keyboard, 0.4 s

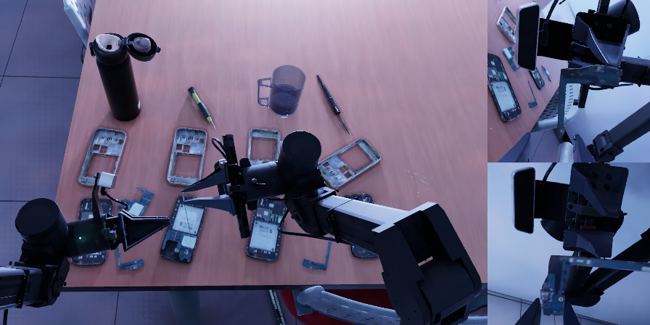R -42 677 341, -97 0 -25, 21 56 -80, 14. L -94 730 317, 97 1 26, 13 -87 -47, 30. Camera 868, 5 86 51, 100 -6 0

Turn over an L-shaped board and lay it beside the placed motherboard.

R> f1 x5 L> x1
